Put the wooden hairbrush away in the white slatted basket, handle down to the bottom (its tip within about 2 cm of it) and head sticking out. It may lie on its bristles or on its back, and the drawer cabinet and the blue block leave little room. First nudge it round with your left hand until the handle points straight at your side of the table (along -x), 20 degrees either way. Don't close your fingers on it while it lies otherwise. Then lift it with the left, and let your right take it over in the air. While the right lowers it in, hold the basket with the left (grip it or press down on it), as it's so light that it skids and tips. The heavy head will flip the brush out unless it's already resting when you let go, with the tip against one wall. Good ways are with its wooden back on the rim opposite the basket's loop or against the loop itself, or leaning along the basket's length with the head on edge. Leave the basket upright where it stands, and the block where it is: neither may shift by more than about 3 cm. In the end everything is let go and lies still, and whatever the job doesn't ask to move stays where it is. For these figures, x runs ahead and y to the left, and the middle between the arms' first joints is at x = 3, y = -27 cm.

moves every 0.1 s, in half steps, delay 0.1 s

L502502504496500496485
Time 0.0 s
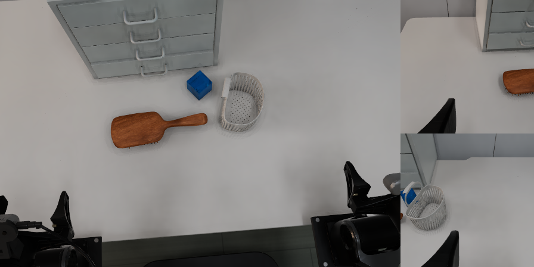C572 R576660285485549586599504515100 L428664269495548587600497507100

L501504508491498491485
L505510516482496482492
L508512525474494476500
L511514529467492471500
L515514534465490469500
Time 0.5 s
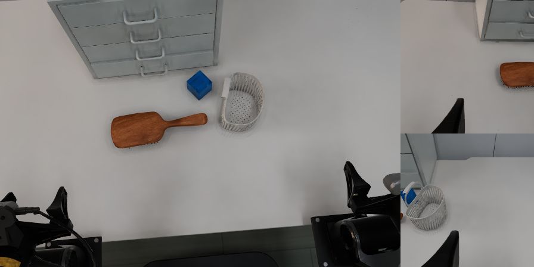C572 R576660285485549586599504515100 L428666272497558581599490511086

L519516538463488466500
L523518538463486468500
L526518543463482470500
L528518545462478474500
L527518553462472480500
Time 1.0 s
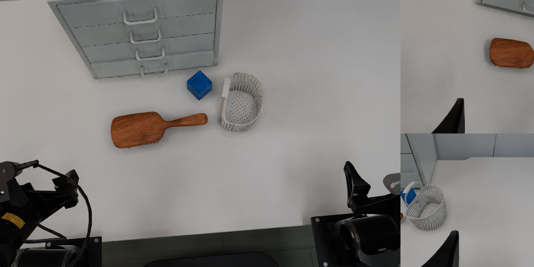C572 R576660285485549586599504515100 L432671279506579561594474524086

L529520559463470483500
L540522566465472485500
L546524570465470487500
L535514551479478492500
L537516552482478494500
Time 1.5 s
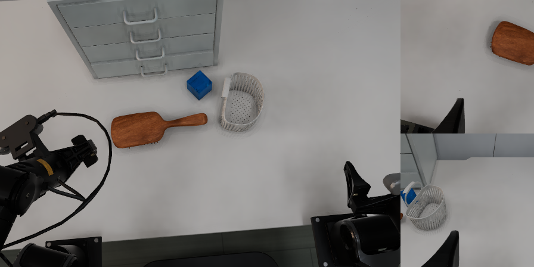C572 R576660285485549586599504515100 L439677290506593537584475549086

L543522556482478496500
L547522561482478496500
L553526561484478497500
L557528561486478499500
L560530564486476499500
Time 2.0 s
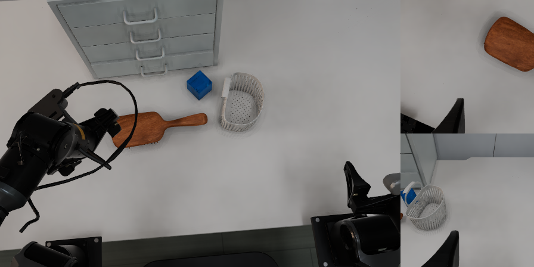C572 R576660285485549586599504515100 L447682300503597523575483564086

L544522546492482499500
L546524544494482499500
L552530545494482501500
L562536552494480501500
L546528540496486502500
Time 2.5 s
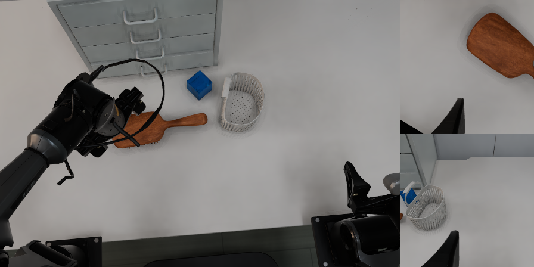C572 R576660285485549586599504515100 L458688310499599516566489574086

L549530539498486502500
L555536539498484502500
L564544544496482502500
L549534533498486502500
L550536529498486502500
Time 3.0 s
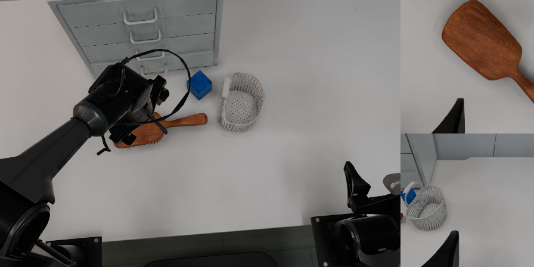C572 R576660285485549586599504515100 L468696317496599512558493581086

L554542529500484502500
L561548532500484502500
L550540525500486502500
L542534520500488500500
L537530515500490500500
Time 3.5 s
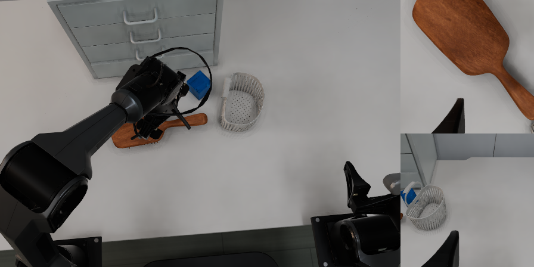C572 R576660285485549586599504515100 L478704323493599509549495587086

L535528515500492500500
L531526513502494502500
L527522511502494502500
L521516508
L517514508
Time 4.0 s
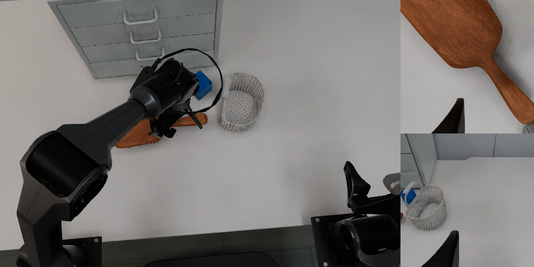C572 R576660285485549586599504515100 L484710325492599509545496589086

L518512506500496500500
L518512506
L518514506502496500500
L516510503
L512506503
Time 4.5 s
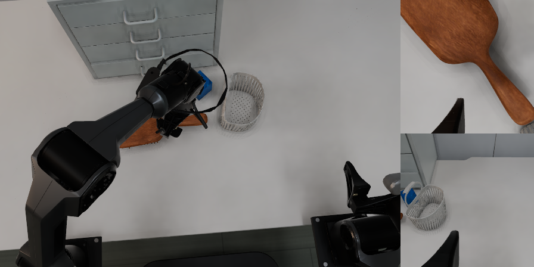C572 R576660285485549586599504515100 L486712326491599508543496590086

L508502503
L506502503
L504502502
L504502502
L504502502
hold
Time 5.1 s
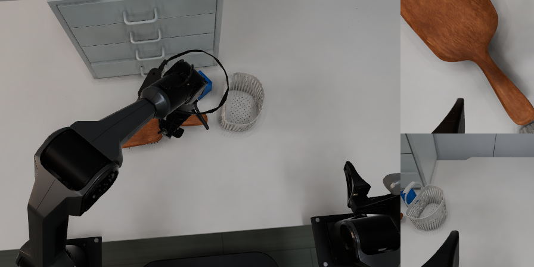C572 R576660285485549586599504515100 L487713326491599509542496590086

hold
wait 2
L500516498
L502532498
L502560496
L499582492
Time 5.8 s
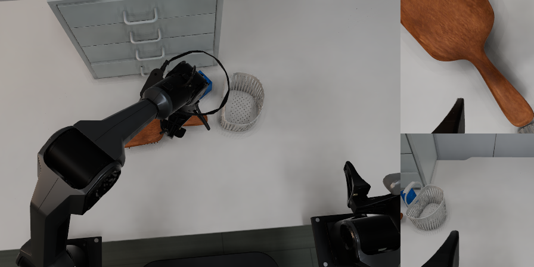C572 R576660285485549586599504515100 L488715327492599510542494590086

L497566490
L497554486496500502500
L498544482
L497534464494506503500
L499526448491514507500
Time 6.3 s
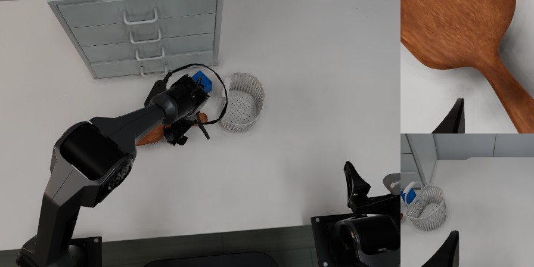C572 R576660285485549586599504515100 L488727325492599509543495590086

L496512431491528507500
L491504423491538509500
L481498418493548505500
L475496419496552504500
L465496422498552502500
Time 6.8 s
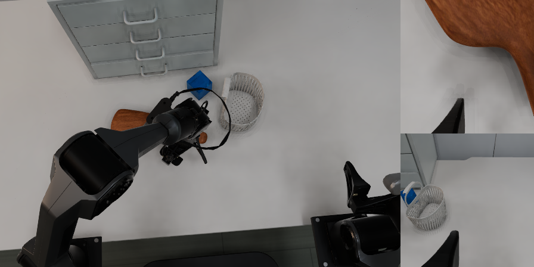C572 R576660285485549586599504515100 L487730311489599506561502579086

L461498426500554500500
L450498431500554500500
L444500435500554500500
L433500444500554500500
L428500449500554500500
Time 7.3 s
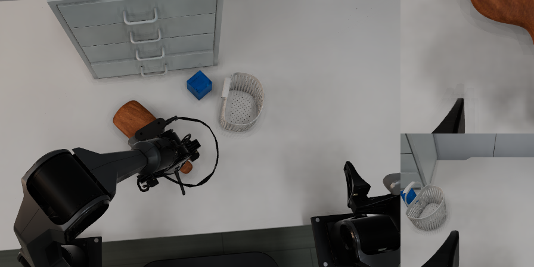C572 R576660285485549586599504515100 L478729297492599509585502552086

L421500459500552500500
L419500468500550500500
L424500479500544500500
L429500485500540500500
L454498502500528500500
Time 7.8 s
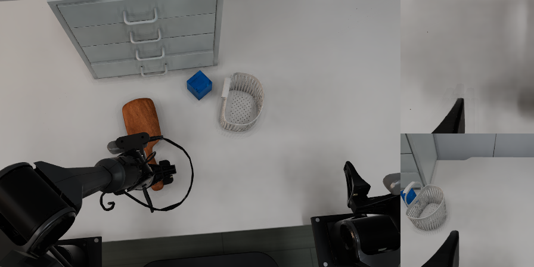C572 R576660285485549586599504515100 L464729290495599511598502520086

L475498514500520500500
L498498526500510498500
L509498533
L515500534
L510500525498496500500
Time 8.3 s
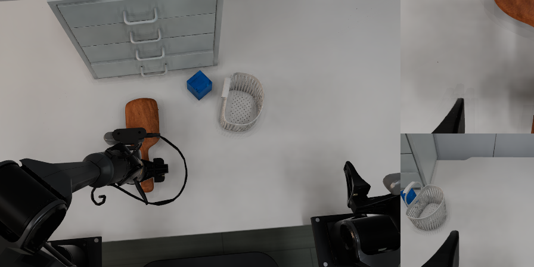C572 R576660285485549586599504515100 L462729294498599512600501507086

L503502512496494502500
L499502508496494502500
L497502508496494502500
L499502510496496502500
L499502510
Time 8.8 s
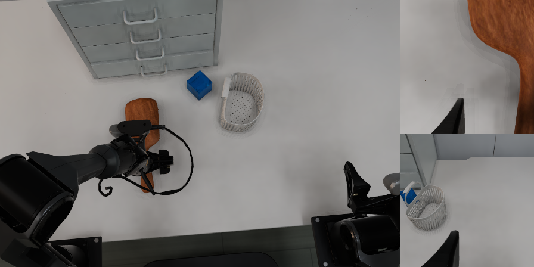C572 R576660285485549586599504515100 L464729298499599513600500508086

L501502510
L497502506496496502500
L496502502496496502500
L492502497496496502500
L492502495496496502500
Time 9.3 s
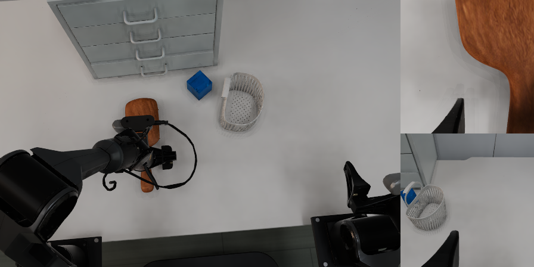C572 R576660285485549586599504515100 L465729301498599513600501508086

L492502495496496502500
L492502495
L494502497
L496502498
hold
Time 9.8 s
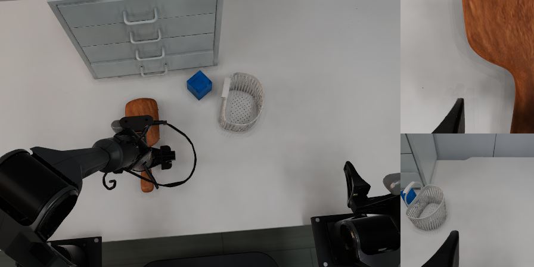C572 R576660285485549586599504515100 L465729300497599511600501509086

hold
hold
R496500502497500506500 L501502506500496500469
R490500503493502509500 L503502512500494500469
R479498506486504521500 L503502512502494500460
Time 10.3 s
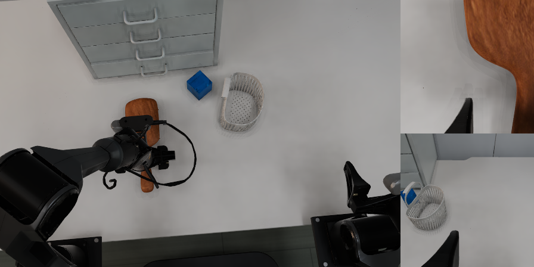C572 R576660285485549586599504514100 L465729301497599511600502510065

R469496509479504530500 L501500506502496500460
R463492513476506540500 L500488502500498500460
R461490514474508542500 L500476502500500500474
R459490514472508544500 L502456502502504498474
R459488514470508541500 L505436507506506497474
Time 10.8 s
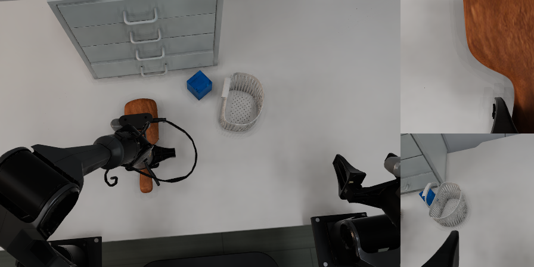C572 R570661287477557578596528508100 L464728301496599510599503512026

R458488516470510541500 L513438511513516491490
R458488516470512541500 L517448516517524488490
R458490516468512539500 L521462516524534484490
R458490516468514539500 L521472516528538484492
R458490516466514537500 L521476514532542485492
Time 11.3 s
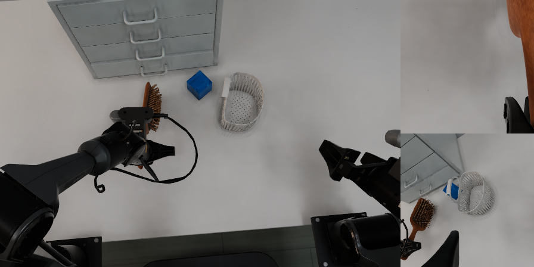C572 R562660290465565568584554492100 L466719303504598517600497498009

R458490516464514537500 L522474518534542485492
R458492516465514535500 L522468522537542487492
R458492516465516535500 L522466524539540488492
R458490520465518533500 L522464524541540490492
R463490527467522531500 L522462526543540492492
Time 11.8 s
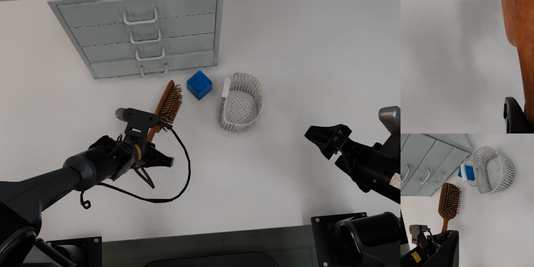C572 R553660292453570554566568469100 L469715305518593533595492470009

R465490529465522529500 L522460526543540494492
R461490527465520531500 L520458526545540496491
R459490526465518531500 L520456526546538498492
R460490524465520531500 L520456524548538498492
R459492526463522529500 L520454526548534500492
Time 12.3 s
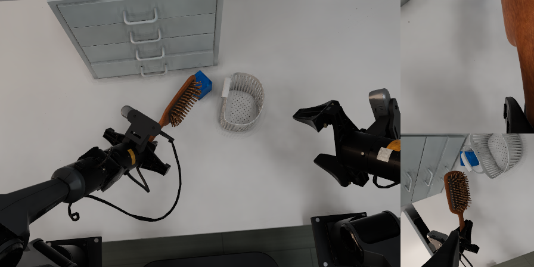C572 R546659296446572543546568443100 L472710308530583548583502444009

R461492527461522529500 L518452528548530500492
R461492529461522527500 L515450530550530503491
R459494528461520527500 L513450529550528505491
R459496528461522527500 L511450529552526507492
R459498526460522524500 L511448529551524509491
